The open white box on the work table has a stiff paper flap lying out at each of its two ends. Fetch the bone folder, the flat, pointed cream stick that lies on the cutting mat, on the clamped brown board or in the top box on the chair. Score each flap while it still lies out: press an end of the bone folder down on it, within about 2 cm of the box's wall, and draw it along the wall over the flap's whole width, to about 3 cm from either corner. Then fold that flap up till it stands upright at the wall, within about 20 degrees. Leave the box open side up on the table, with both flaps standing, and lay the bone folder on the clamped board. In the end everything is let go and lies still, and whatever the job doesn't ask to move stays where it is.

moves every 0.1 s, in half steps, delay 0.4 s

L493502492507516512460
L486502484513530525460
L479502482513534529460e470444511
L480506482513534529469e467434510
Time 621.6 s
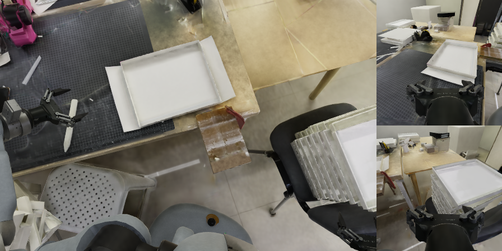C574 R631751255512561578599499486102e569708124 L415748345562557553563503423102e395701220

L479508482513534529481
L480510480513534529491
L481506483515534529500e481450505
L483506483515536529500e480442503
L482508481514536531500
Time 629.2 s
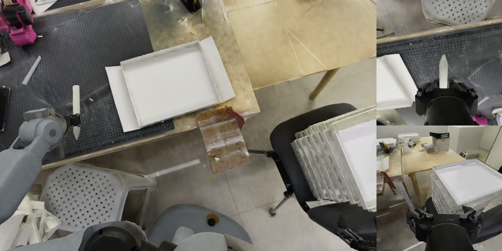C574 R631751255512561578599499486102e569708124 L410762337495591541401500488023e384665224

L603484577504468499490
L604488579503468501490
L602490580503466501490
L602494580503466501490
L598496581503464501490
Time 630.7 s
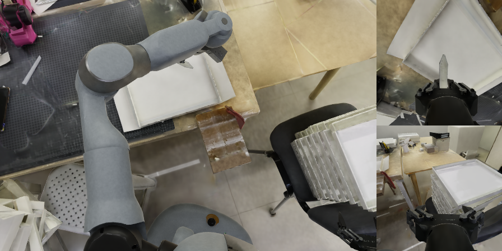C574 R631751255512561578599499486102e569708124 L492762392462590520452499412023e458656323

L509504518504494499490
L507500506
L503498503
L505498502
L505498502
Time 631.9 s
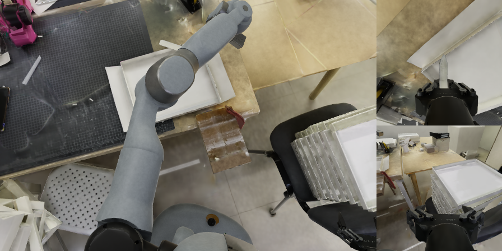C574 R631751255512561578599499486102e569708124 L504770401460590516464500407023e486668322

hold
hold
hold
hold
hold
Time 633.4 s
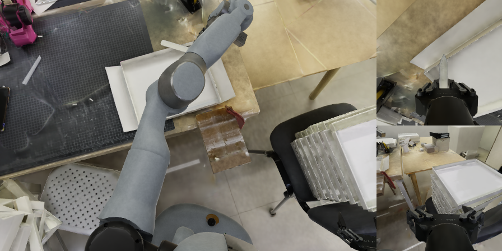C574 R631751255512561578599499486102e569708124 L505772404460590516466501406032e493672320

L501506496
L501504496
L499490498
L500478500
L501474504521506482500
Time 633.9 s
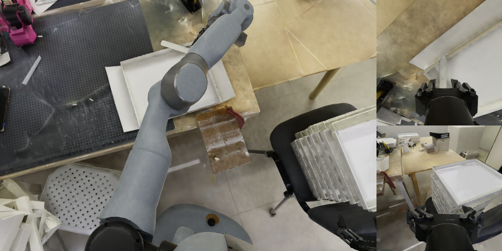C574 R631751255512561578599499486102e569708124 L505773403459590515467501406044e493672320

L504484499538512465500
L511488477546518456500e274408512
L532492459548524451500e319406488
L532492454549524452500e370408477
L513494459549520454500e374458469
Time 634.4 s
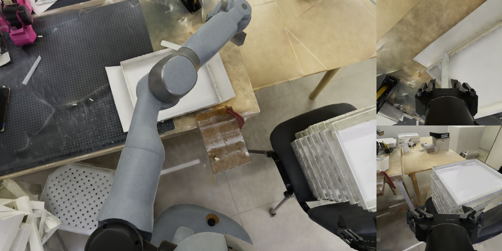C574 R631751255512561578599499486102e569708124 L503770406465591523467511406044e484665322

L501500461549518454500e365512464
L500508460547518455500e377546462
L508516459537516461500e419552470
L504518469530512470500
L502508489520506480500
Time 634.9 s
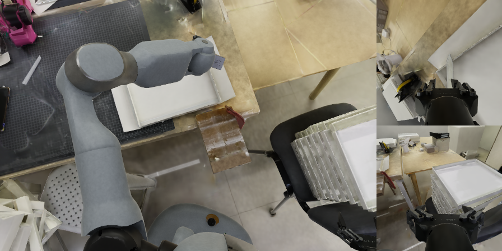C574 R631751255512561578599499486102e569708124 L508766405504578562467560427044e447650320

L495512491510502488500
L507510514508502493500e531498516
L506528528e555492527
L511520541
L506516545
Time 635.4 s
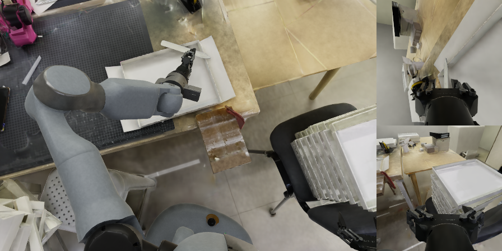C574 R631751255512561578599499486102e569708124 L509767398531552580482586452044e430661315

L504522535e547500517
L504518528e549494516
L503504525
L496498518
L497500510500498500460
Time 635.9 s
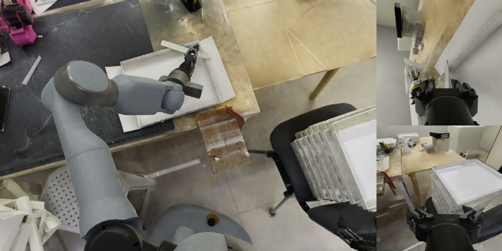C574 R631751255512561578599499486102e569708124 L512773405533550580483587453044e438662318

L497502503500500500460e514494503
L499502503500500500469e512492504
L498496505501500502488
hold
hold
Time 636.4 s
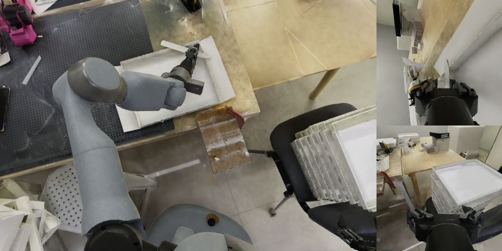C574 R631751255512561578599499486102e569708124 L513775408533549580483587453022e444661320

hold
L501484502
L501472502
L504462494497508520497
L503460486492516543497
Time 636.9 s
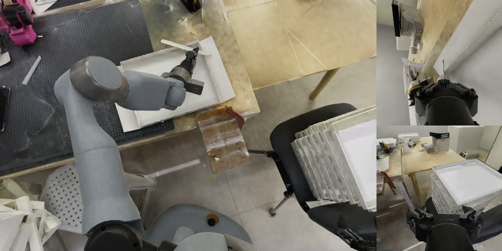C574 R631751255512561578599499486102e569708124 L513775408533550580483587453004e446659321

L521454482493520550497e574396505
L521466477493522550497e594402502
L516478475491522550497
L511480479493520551497
L520480478493520551497
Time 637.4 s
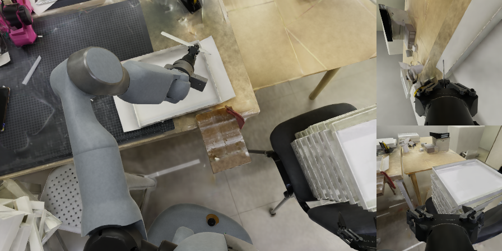C574 R631751255512561578599499486102e569708124 L513767407527559576462579452004e450648321

L521486475491520552497
L525490480493520550497
L524496485494520549497
L520504491495518544497
L520510497495516538497e553526493
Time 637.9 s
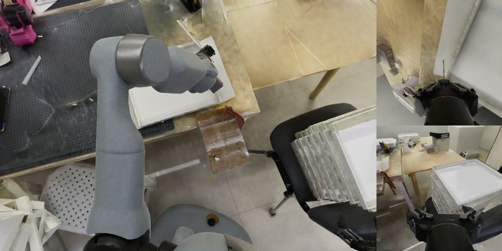C574 R631751255512561578599499486102e569708124 L518763400508574567422547458004e477629318

L510512498495510527497e515530507
L510510498497504516497
L504504501499502509497
L504502501e493506505
L496500501e486504507
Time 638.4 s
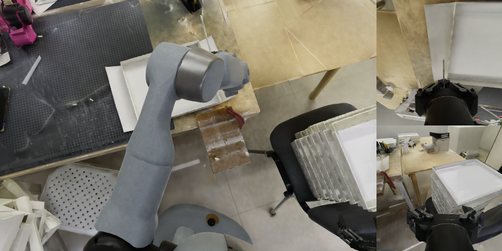C574 R631751255512561578599499486102e569708124 L524764396488577562405509471004e499628313

L497504499
L499504498
L497504499
hold
hold
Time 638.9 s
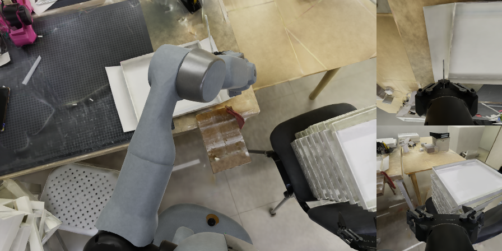C574 R631751255512561578599499486102e569708124 L525764396485577562404504472004e500631314

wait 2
L501520502503512490497
L501540504506522481497
Re519478487 L479540489502514489497e436524528
Re525472482 L475524484e447518519
R497504497 L482508485
L478502487
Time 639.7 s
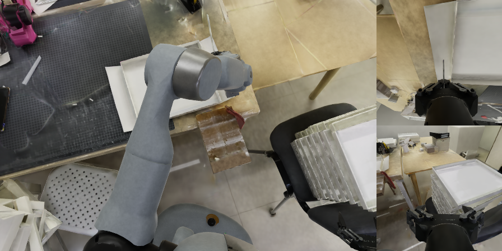C574 R631751255512561578599499486102e569708124 L526766397493576565403510478004e497631315

L465500485
Re526470484 L451500484e450494508
Re531466480 L440502481e441494507
R497504499 L438504476498500501497
R455470506503490501500 L435502473
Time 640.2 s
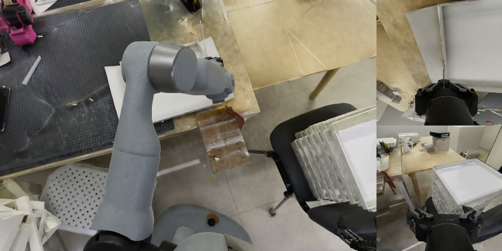C574 R631751255512561578599499486102e571705122 L520770395499576565402513483004e486634319

R412438509504480505500 L426502472
R388438526504476505500e524442472 L423504471498502501497
R384454538505476502500e544452480 L423504471
R374472550504474505500 L423504469497504503497
R374482557505476507500 L426504467499506503497
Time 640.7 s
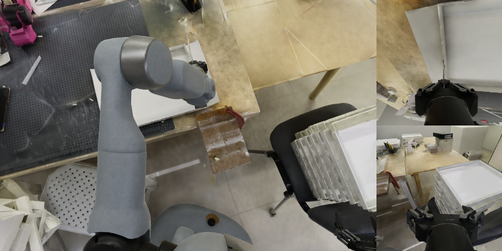C574 R625747255507561579600500491102e574700119 L506770390499575566402513484004e474631319

R374488563507474506500 L429502462498508501497e439488490
R375494565505474507500e614526537 L429504458498510501497e436488487
R377500566505476507500e626538558 L441504460498510501497
R374506563504474505500 L450504463496510501497
R376510562505474507500 L464502473498508501497
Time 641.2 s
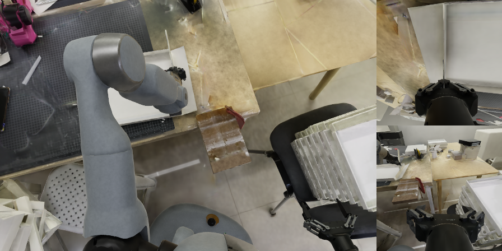C574 R596739267488558581599503512102e584698119 L489770384503575566401513490004e463628318

R383516564503476508500 L473502478498506501497
R385520565502476506500e587562626 L493490488e475490490
R389520568504476505500e594546640 L507478495e476484487
R391530563501474504500 L515460501
R393534563501476504500 L513450502
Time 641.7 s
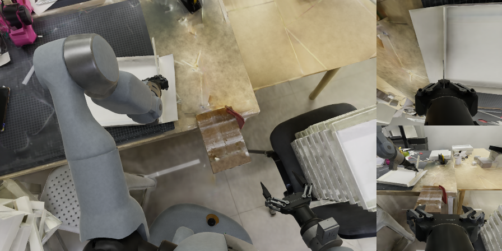C574 R566740284468553579594507534102e606713138 L477770377509576565401512499004e452625315

R396536566502478506500 L493454532504498501497
R396538566500478506500 L480460563505498502497e475486484
R399542567499480504500e490528623 L470468581510498503497e474502493
R401544566499480504500e492516622 L471472589513496502497
R404552565501478504500 L471484585512496504497
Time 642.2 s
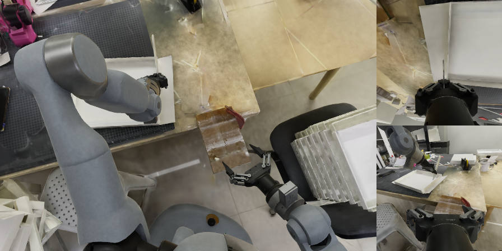C574 R536744303448547571583508555102e618729173 L478763376509576564401512499004e448620312

R405554567499480504500 L471488585510496505497
R409562565499482504500 L471494585510496505497e492532514
R407562566499480504500 L473494589512496504497e490540514
R424568555497488503500e460492589 L474508574510496503497
R438562552496498501500e462490569 L480518561
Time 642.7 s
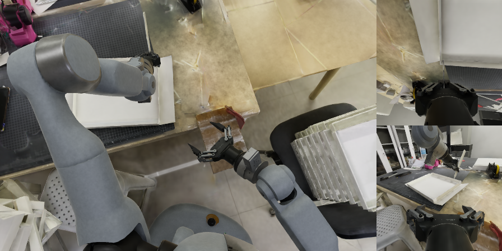C574 R508751320431542559568509573102e612736204 L470757396504571570400509497004e445621312

R461556533496500499500 L487518541
R476540522 L489508529
R498530511 L497502516
R507520502496504501500e506498500 L502500506
R513514500e512498498 L504500501
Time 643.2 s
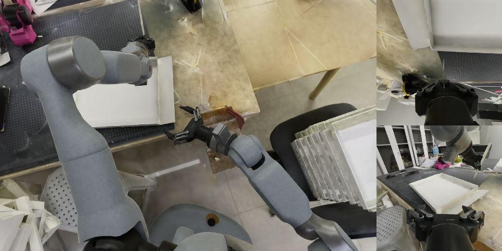C574 R485762335422539549556509582102e601736228 L464760413500567575400506496004e445630315

R515516501496506501500
R513516500496506501500
R513516500496506501500
R508512499
R504506499
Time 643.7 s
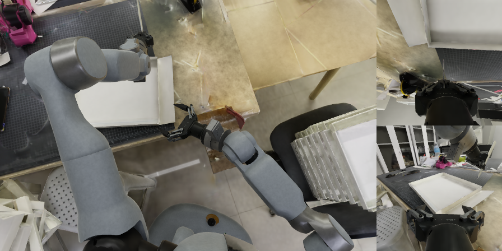C574 R481764337421539548555508583102e598735232 L462760416500566575400506495004e446632316

R502504499
hold
hold
hold
hold
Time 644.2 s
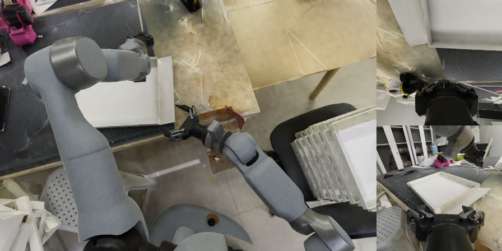C574 R483766337422540549557510582102e598735231 L463760416500566575400506495004e446632316

R485528516
R467556531
R474554529
R492538524e488488530
R501522521e501486527
R499514515
R499514509
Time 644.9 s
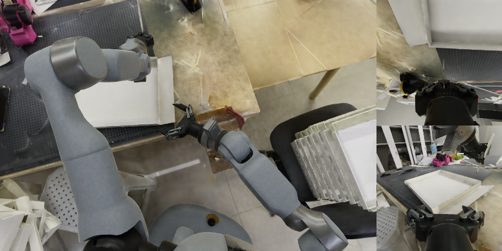C574 R479772340422539549557510581102e595735233 L463760416501566575400506495004e446632316

R501518504
R503524501
R503522501e505492513
R498508501e505490513
R501508497
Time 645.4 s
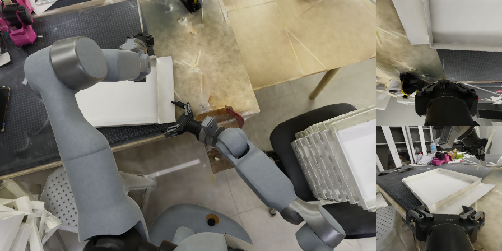C574 R478776344422539549557510582103e593734238 L463760416501566575400506495004e446632316

R502508499
R502506499
R502506499
R502506499
R502506499
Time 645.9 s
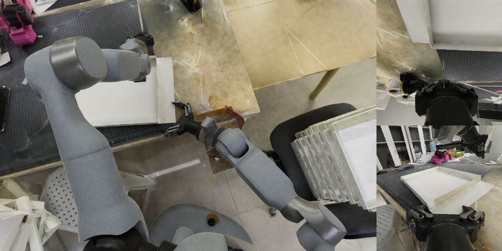C574 R478779344422539550557510582103e593733239 L463760416501566575400506495004e446632316

R502506499
R502506499
R502506499
R502506499
R502504499
R502504499
R502510499 L515526499500508500497
R502514499 L529552498500514500497
R502512499 L517542487501510502497
R502512499 L506516483
R501512497e509490512 L503494473501502504497
R502512499e509488514 L500488464498502507497e486478490
R504514499 L501488457498502507497e483478489
R504512499 L502494452498502505497
R504512499 L502502454496502508497
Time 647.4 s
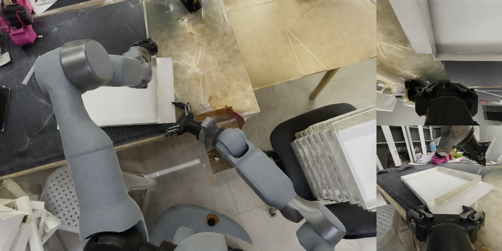C574 R478779344422538549557510582103e593732240 L467767413505566575400506502005e447636318

R504512499 L502508459496500508497
R504512499 L503516461496500508497e496502499
R504512499e508490510 L502522459496500508497e492510501
R504512499e510488511 L500532460496496506497
R506512498 L500540460494496507497
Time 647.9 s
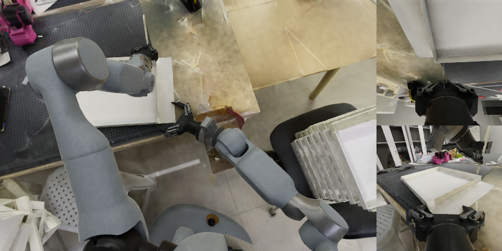C574 R478779344422538549557510582103e595731241 L467764405502565576400499503005e446632317

R504512499 L504540464491500505497
R504512499 L506534470490502502497e483516500
R504512499 L539522479492502501497e492516503
R504512499 L575516483492500501497
R504512499 L571514474476506498497
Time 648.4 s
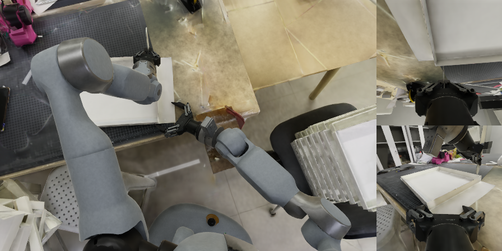C574 R478779344422538549557510582103e596730243 L468765402497563578400494501005e448633317

R504512499e508492510 L544510469463510497497
R504512499e508490510 L503490486467504497497e465466479
R506512498 L503488490467504497497e470474481
R506512498 L500488500482500498497
R506512498 L500484513
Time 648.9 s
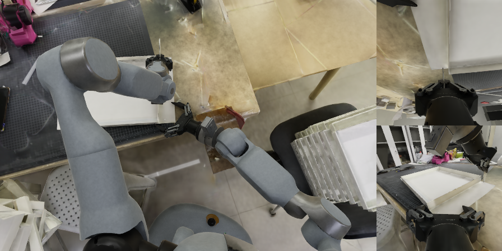C574 R478779344422538549557510582103e596729243 L478769396498574567400493504005e449633318

R506512498 L498496505
R506512498 L497498503
R506512498 L497498503
R506512498 L497498503
R506512498 L497498503
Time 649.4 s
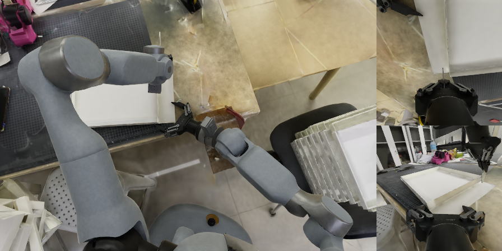C574 R478779344422538549557510582103e597728244 L479768394500585553400496506005e444629315

R506512498
R506512498
R506512498
R506512498
R506512498
R506512498
R506512498 L496500506500502500497
R506512498 L491502512500504500497
R506512498 L491508510
R506512498 L493514505
R506512498 L497518499
R506512498 L500514500
R506512498 L504508499
R506512498 L504504499
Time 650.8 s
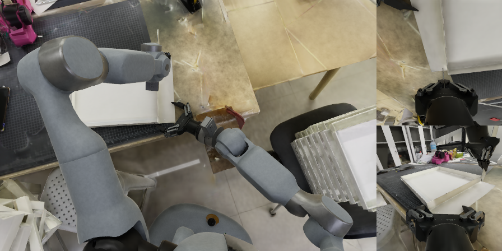C574 R478779344422538549557510582103e597728244 L477768396500584554400496507005e444629315

R506512498 L504504499
R506512498 L504504499
R506512498 L504504499
R506512498 L504504499
R506512498 L504504499
R506512498 L504504499
R506512498 L504504499
R506512498 L504504499
R506512498 L504504499
R506512498 L504504499
R506512498 L504504499
R506512498 L504504492
R506512498 L504504488
R506512498 L501506480
R506512498 L501508474
R506512498 L499510468
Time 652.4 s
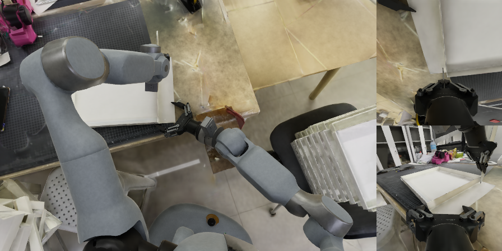C574 R478779344422538549557510582103e597728244 L476770396500584554400496507004e444630315

R506512498 L498512467
R506512498 L499510475
R506512498 L498510482
R506512498 L498510484
R506512498 L497510486
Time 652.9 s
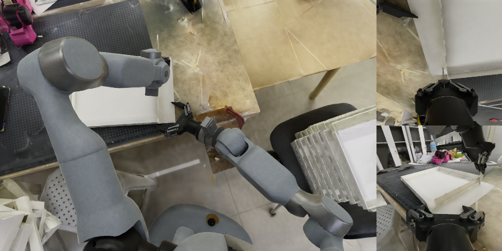C574 R478779344422538549557510582103e597728244 L477770393501584555400496507005e443630315

R506512498 L497510486
R506512498 L497510486
R506512498 L498510488
R506512498 L498510488
R506512498 L498510488
R506512498 L498510488
R506512498 L498510488
R506512498 L498510488
R506512498 L498510490
R506512498 L498510490
R506512498 L498510488
R506512498 L498510488
R506512498 L500506483
R506512498 L504504477
R506512498 L505504468
R506512498 L506504464
R506512498 L505504462
R506512498 L505504462
